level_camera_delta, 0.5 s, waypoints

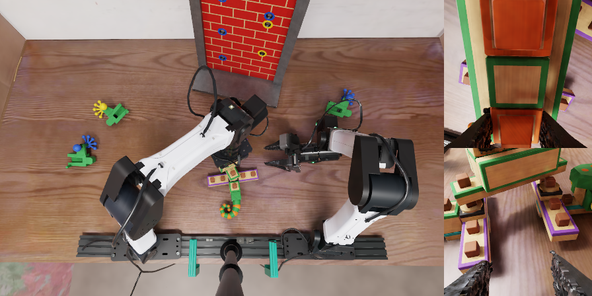R 135 803 263, -94 35 4, 4 0 100, 43. L 12 747 233, 0 100 -4, 90 2 43, 31. Camera 873, -1 94 34, 100 1 0

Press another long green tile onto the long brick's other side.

R501500500499500500501 L499488498503499496489
